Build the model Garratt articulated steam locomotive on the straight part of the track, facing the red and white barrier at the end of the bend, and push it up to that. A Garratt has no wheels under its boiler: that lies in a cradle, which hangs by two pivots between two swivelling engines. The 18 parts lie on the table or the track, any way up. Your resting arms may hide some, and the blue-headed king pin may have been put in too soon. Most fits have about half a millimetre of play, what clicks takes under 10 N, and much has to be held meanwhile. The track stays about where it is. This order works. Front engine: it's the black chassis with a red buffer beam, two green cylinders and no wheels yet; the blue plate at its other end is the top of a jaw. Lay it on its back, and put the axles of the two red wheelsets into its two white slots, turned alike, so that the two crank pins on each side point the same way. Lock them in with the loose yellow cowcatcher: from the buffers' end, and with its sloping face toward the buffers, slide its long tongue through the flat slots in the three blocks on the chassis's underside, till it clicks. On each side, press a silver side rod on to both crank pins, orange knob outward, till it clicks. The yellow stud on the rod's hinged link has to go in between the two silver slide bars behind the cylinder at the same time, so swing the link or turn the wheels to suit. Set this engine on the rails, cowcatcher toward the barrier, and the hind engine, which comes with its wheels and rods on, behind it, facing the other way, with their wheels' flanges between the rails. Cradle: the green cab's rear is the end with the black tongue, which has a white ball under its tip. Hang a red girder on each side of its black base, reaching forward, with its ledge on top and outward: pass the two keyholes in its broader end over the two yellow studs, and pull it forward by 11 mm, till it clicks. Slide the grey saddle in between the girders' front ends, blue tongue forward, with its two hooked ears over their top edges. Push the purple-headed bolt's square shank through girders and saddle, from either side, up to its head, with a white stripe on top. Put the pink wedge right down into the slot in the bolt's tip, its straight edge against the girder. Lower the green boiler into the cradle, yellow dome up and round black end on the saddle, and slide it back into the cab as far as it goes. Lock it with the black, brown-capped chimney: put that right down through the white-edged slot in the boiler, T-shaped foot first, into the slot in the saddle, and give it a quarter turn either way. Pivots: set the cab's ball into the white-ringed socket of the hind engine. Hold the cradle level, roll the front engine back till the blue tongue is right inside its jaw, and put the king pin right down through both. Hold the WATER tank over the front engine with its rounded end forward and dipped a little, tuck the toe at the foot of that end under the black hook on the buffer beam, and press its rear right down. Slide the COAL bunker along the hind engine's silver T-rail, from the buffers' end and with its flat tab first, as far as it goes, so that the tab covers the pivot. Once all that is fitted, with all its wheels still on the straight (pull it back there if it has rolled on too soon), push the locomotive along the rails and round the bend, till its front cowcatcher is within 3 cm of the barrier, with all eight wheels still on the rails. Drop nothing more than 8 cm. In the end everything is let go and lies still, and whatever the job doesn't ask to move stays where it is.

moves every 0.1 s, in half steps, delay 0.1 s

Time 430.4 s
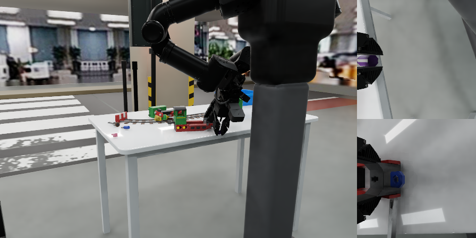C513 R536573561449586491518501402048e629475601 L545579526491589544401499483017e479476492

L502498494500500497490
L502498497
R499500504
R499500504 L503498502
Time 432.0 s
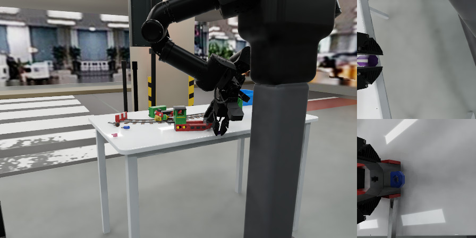C513 R536573561449586492517501402048e629475601 L544580527492590542401499483017e479475493

R499500494 L501494518
R502500494 L501494518
R501500493 L501494518
R501500493 L501494518
R501500493 L501494518
R501500493 L501494518
R501500493 L501494518
R501500493 L501494518
R501500493 L501494518
R501500493 L501494518
R501500493 L501494518
R501500493 L501494518
R501500493 L503494512
R501500493 L502494507
R501500493 L506494502
R501500493 L505496497501498498490
R501500493 L504498498
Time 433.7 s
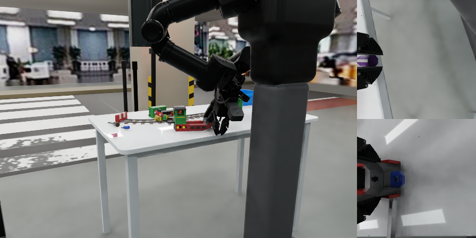C513 R535573561449586492517501402048e629475601 L545579527492590543401499483017e479475493

R501500496 L503498500
R501500496
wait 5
L503500500
L504502495497500500490
L502502497
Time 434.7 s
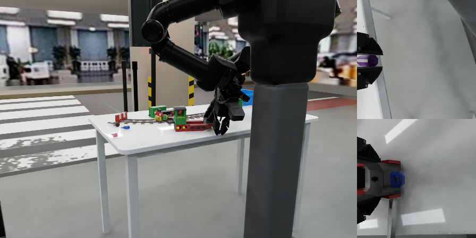C513 R536573561449586491518501402048e629475601 L545579527492590543402500482018e479475492

hold
L500502503
L498502506
L498500509
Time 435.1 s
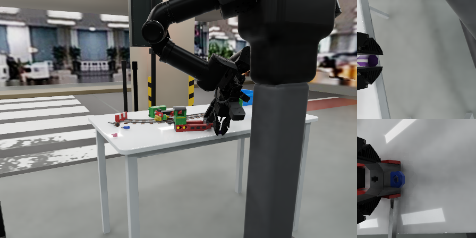C513 R536573561449586491518501402048e629475601 L545579526492591542402500482018e479475493

L496500512
L496500515
L496498517
L495498522
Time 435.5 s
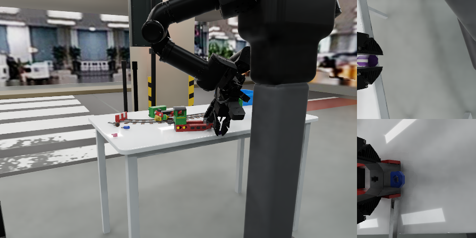C513 R536573561449586491518501402048e629475601 L545580526492591541402500482018e479475493

L494498523
L494496526
L495496529
L494496526
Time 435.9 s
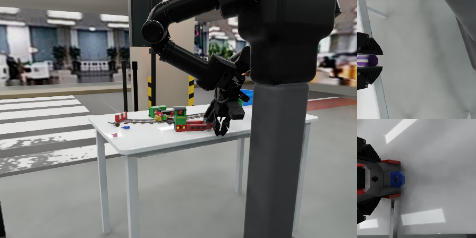C513 R535573561449586492518501402048e629475601 L545580527492592539402499482017e479475494

L494494526507500501490
L494494526507500501490
L496494525
L496494525
L496494525
L496494525
L496494525
L496494525
L496494525
L496494525
L496494525
L496494525
L496494525
L496494525
L497492520507500501490
L496492515509500502490
R502500497 L498490509512500502490
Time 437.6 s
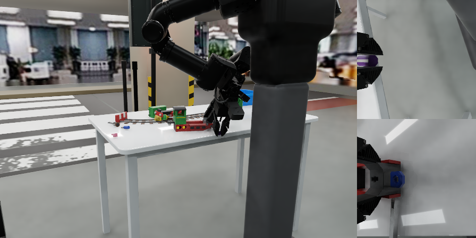C513 R535573561449586492517501402048e629475601 L545580527492591540402499483017e479475494

R501500496 L499492504510500500490
R501500496 L500494500507500501490
R502500497 L499496494506498502490
L499500494
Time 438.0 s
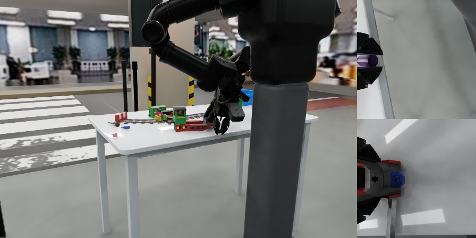C513 R536573561449586492518501402048e629475601 L545578528491588546402499483018e479476492

L499502494
R499500504 L497502498
R499500504
R499500504
R499500504 L497502498
R499500504
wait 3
R500500503 L500502500503500500490
R502500501 L502504501
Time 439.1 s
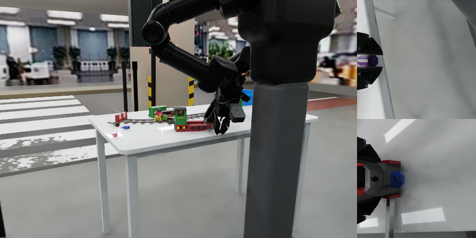C513 R536573560449586491518500402048e629475601 L545578527491588547402499482018e480477491

R503500500 L502504501504500501490
R504500501 L500502503
L502502501504500501490
L502502504
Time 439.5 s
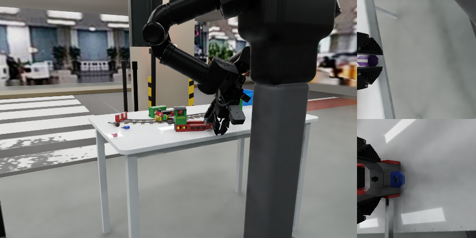C513 R536573560449586491518500402048e629475601 L545579527490586550402499482018e480478491

L503502502
L502500504
hold
Re505508497
Re505508497
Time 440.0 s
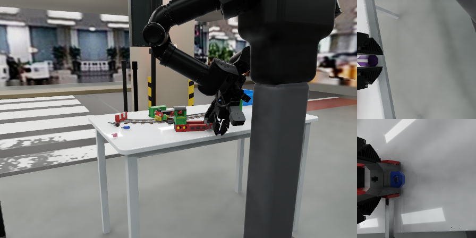C513 R536573560449586491518501402048e629475601 L545579528490586550402499482018e480478491

hold
hold
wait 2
L502500504
L501500506
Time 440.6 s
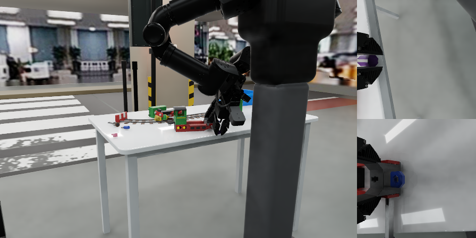C513 R536573560449586491518501402048e630476601 L545579528490586550402499482018e480478491

L499500504
L499500504
L499498507
L499498507
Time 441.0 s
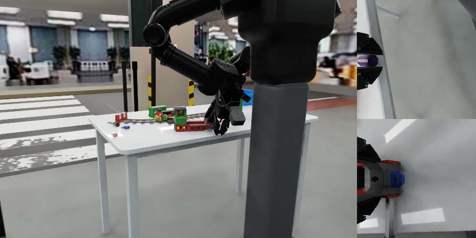C513 R536573560449586491518501402048e630476601 L545579529490586550402499482018e480478491

L499498507
L499500507
L499500507
Re507510495 L499498507
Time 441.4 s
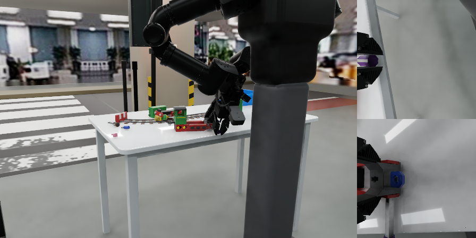C513 R536573561449586491518501402048e630476601 L545579529490586550402499482018e480478492

Re507512495 L499498507
L499498507
L499498504
L499498504
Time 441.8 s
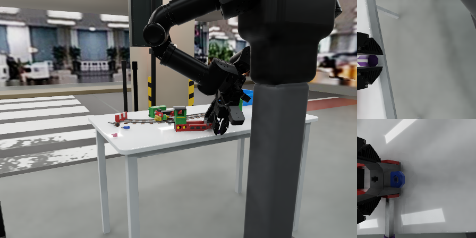C513 R536573561449586492518501402048e631477601 L544579529490586550402499482018e480478492

L499498504
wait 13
L499500504
L499500507
L499498507
L500498510
L500498510
L501500506
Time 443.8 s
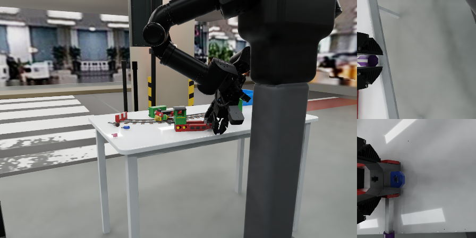C513 R536573561449586491518501402048e631477601 L544579531490586550402499482018e480478492

L500500503
L500500503
hold
hold
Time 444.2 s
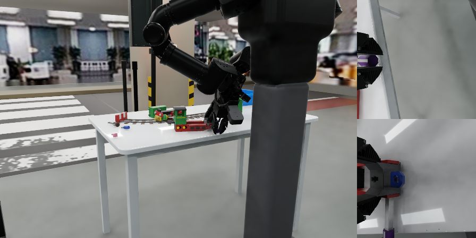C513 R536573561449586491518501402048e631478601 L544579532490586550402499482017e480477493

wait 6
L501500506503500500508
L500500510
L498500512
L499500514
L497498516
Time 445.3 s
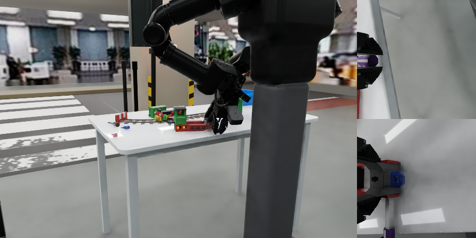C513 R536573561449586492518501402048e631478601 L544579533490586550402499482018e480477493

L496498517
R501500496 L495498519
R501500496 L492496522
R501500496 L493496525
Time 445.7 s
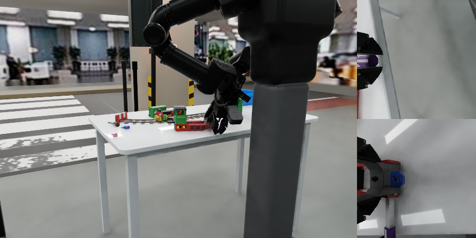C513 R536573561449586492518502402048e631478601 L544580534491586550402499482018e480477494

R501500493 L493496528
R501500493 L496496525
R501500493 L494494523
R501500493 L495494522
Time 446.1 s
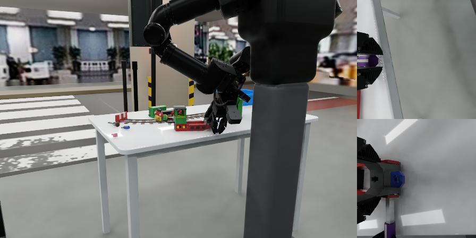C513 R536573561449586492518502402048e631478601 L544580536490586550402499482018e480477495

R501500493 L495494522
R502500494 L496496517
R502500494 L498496519
R501500493 L498496519
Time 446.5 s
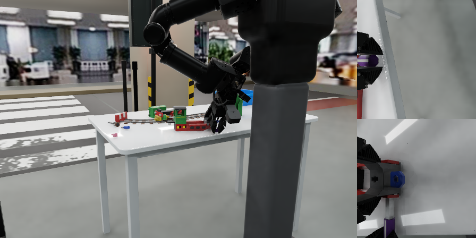C513 R536573561449586492517501402048e631478601 L543580537490586550402499482018e480476496

R501500493 L498496519
R501500493 L497496520
R501500493 L498496519
R501500493 L499496517
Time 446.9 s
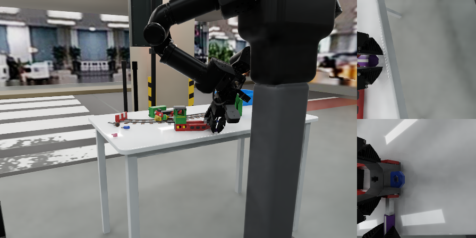C513 R536573561449586492517501402048e631478601 L543580539490586550402499482018e480476497

R501500493 L497496516
R501500493 L499496514
R501500493 L500496513
R501500493 L498496512
